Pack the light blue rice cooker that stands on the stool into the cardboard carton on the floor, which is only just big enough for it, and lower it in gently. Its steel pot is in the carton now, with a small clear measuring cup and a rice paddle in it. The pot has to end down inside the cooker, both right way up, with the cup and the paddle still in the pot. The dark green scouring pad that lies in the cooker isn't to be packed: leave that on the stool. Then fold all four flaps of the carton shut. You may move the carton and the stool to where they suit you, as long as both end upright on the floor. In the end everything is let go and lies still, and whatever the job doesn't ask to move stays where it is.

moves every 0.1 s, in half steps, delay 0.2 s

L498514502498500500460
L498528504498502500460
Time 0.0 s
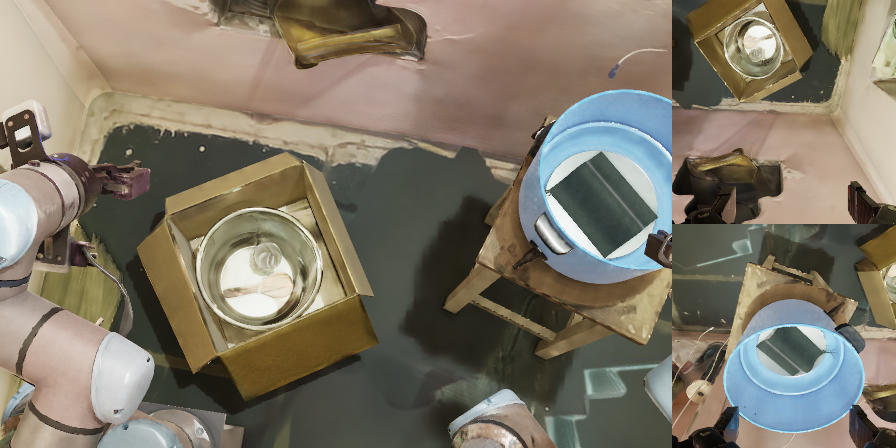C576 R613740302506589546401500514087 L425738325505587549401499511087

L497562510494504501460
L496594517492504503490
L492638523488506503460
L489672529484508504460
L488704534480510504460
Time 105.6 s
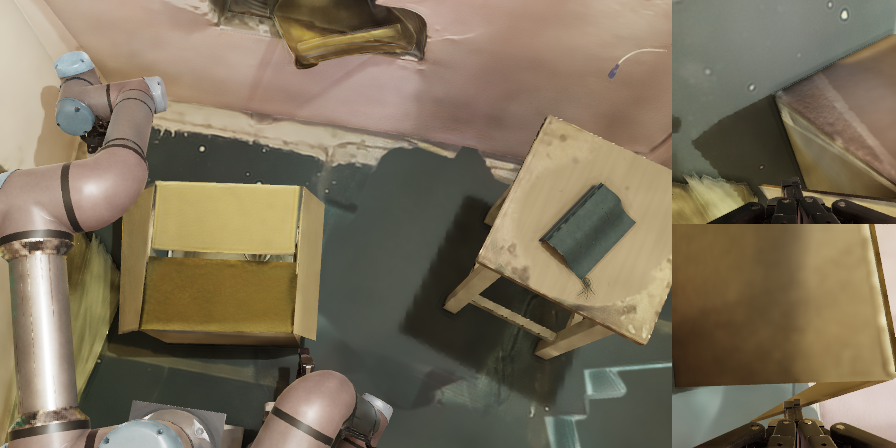C576 R482949285494550586515415550000 L375946384518584448585460466001

R502618520 L507618475
R500584538 L513592458
R500558552 L518570446
R501534560 L519550437
R501518562 L519536434
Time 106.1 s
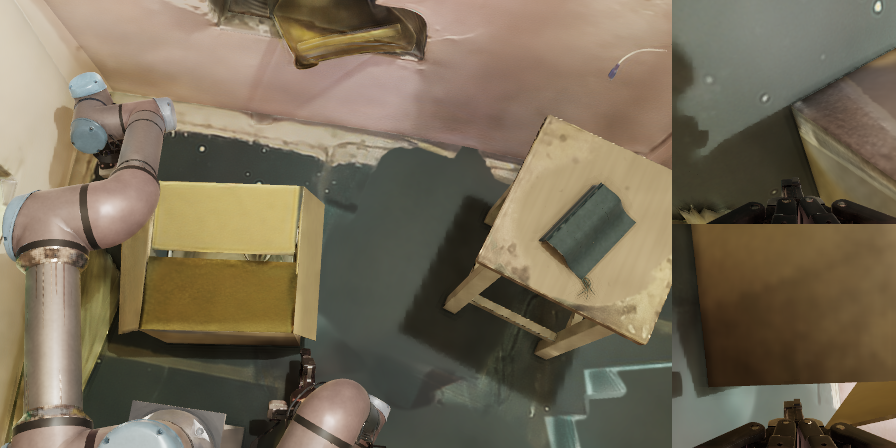C576 R481968288494550587515415550000 L376964380518584449585460466001

R502492552 L510508449
R503472542 L502486468
R515450528500500498500 L488462479496496504500
R524432519500500496500 L475446491491492509500
R549424511501500492500 L460426498482484520500
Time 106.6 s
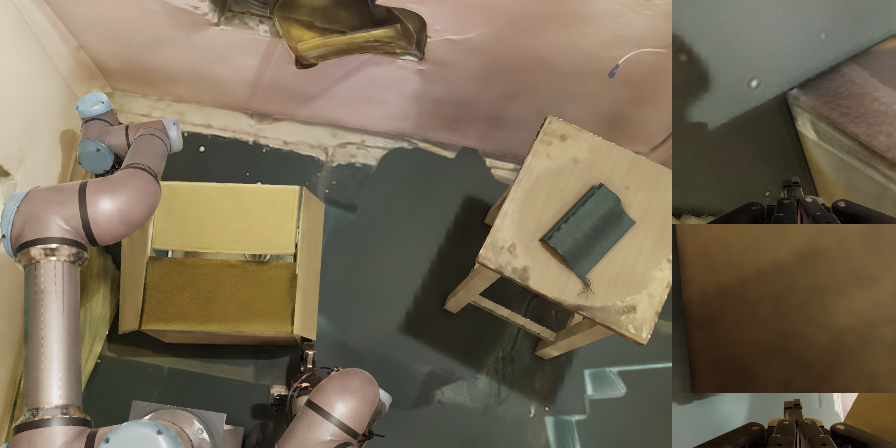C576 R482968296495550586515415550000 L378968371518583448585460466001

R571418504501500488500 L450414502473478529500
R591404500500500484500 L444402504468474538500
R602390499502500482500 L442392506465472544500
R603368501502500482500 L446380506465474548500
R601350501502500482500 L450370506465476550500
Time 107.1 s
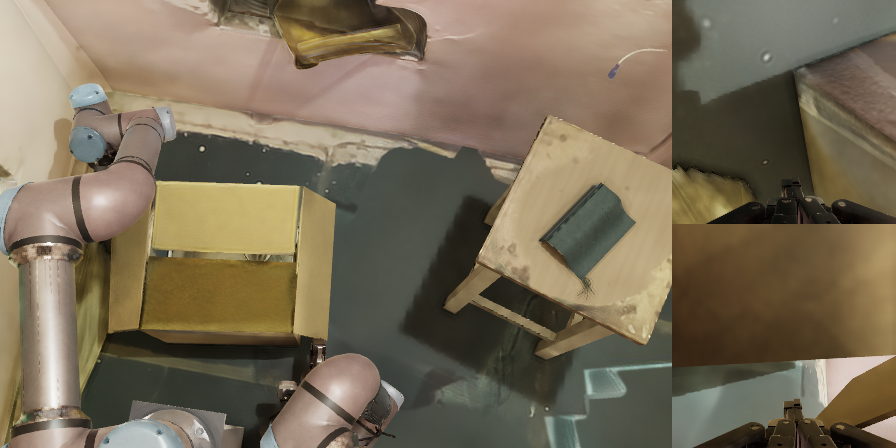C576 R491956297497550586510414550000 L372957370513578439593468479001

R579332503500500482500 L462350506469480548500
R561318503500500484500 L473334507473482547500
R525310505500500486500 L495318507478488539500
R495304507501500490500 L517308506483490532500
R457314509501500492500 L549314505488494521500
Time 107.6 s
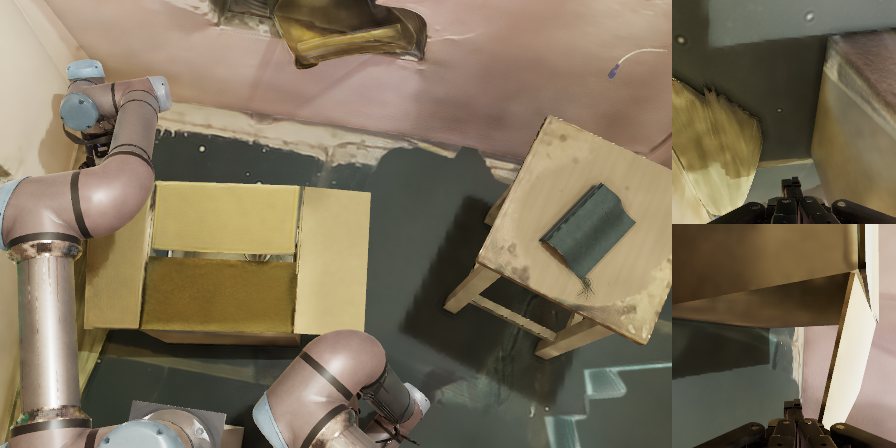C576 R504932297502550586502414550000 L366936371502569428599490494001

R426324508 L575322504493496513500
R398350507 L603346501497498508500
R378372507 L623368498
R366404507 L635402497
R360430505 L641428498
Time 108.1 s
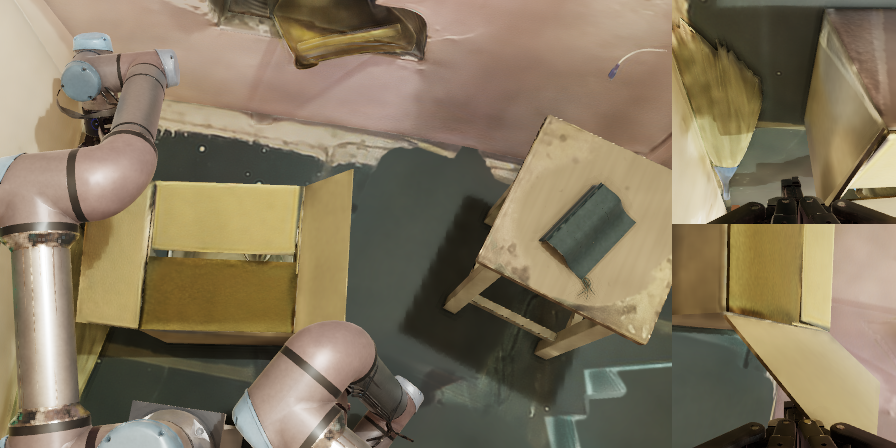C576 R494906299504550587499413550000 L376911371498565424600499497001

R362458505 L639456499
R364478505 L635476499
R386490505 L613488500
R408496504 L591494500
R438498503 L561496501
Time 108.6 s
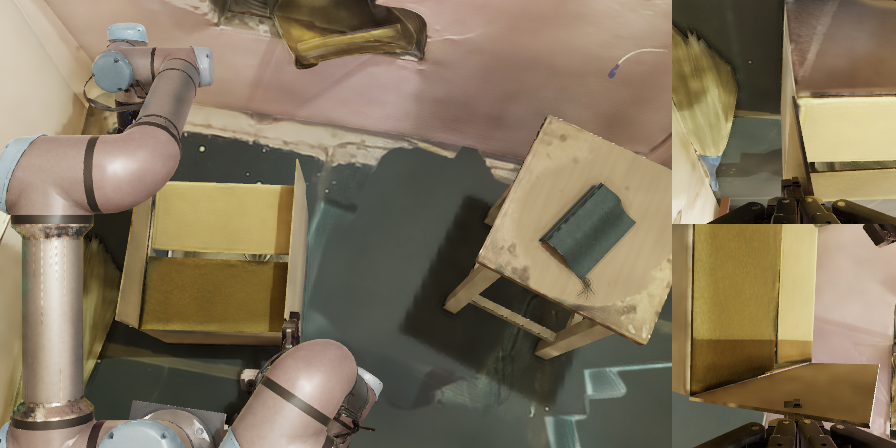C576 R474899299504550587499413550000 L396903371498565424600500497001

R462498502 L536496502
R478498500 L520496502
R488498501 L510496503
R494496501 L504496504
L502496502
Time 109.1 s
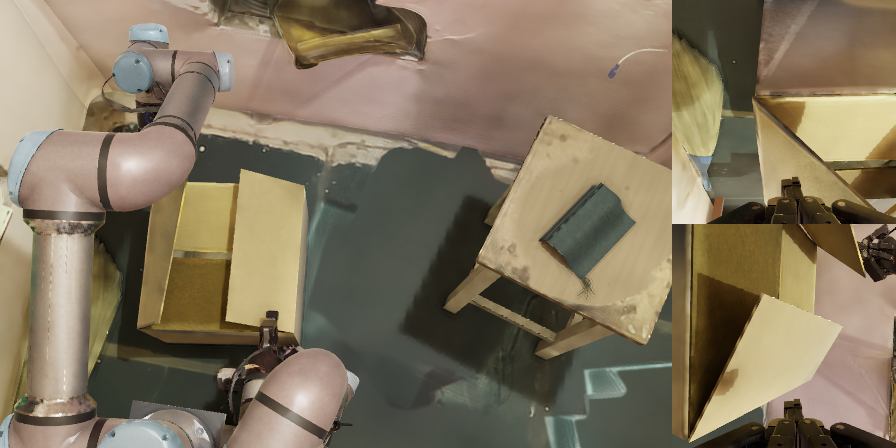C576 R467899300504550587499413550000 L404903370498565424600500497001

L500496502
hold
hold
hold
hold
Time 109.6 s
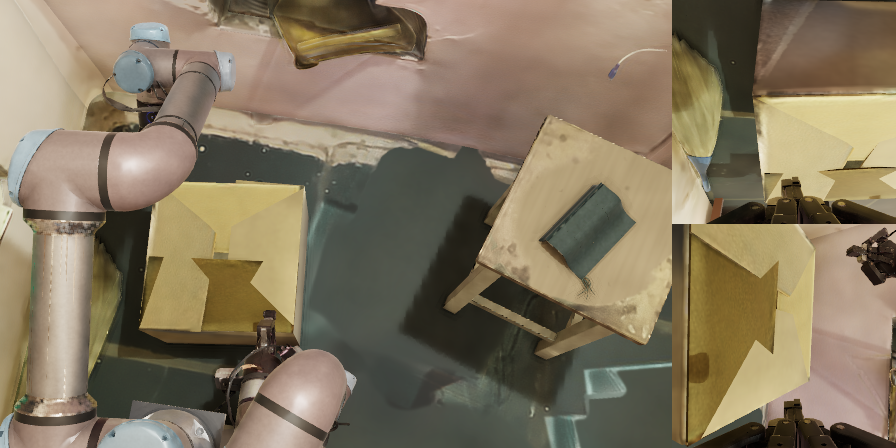C576 R466898300504550587499413550000 L404903371498565424600500497001

hold
hold
R504492500498500500540 L496490500500500500540
R510484499498500500540 L492480503500500500540
R522460498500500500540 L483454506500500500540
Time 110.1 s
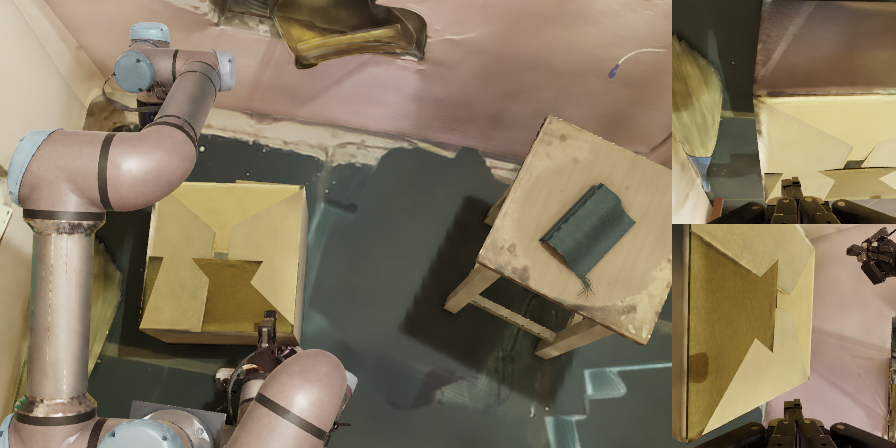C576 R467898300504550587499413550000 L404903371498565424600500497001

R532440496500500500540 L475432509500500500540
R547412493500500500540 L465402512500500500540
R557390492500500500540 L457380515500500500540
R561386491500500500539 L455374515500500500539
R561388491500500500539 L456376517500500500539
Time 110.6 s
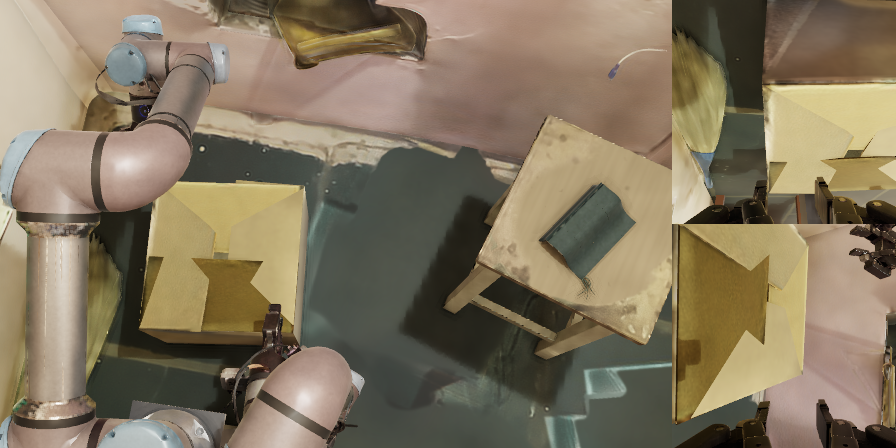C576 R471890299504550587499413550040 L401893372498565424600500497040

R549408492500500500527 L463396514500500500528
R540426494500500500513 L471416511500500500514
R526450497 L481444508
R516470498 L489466505
R508484499 L494482503
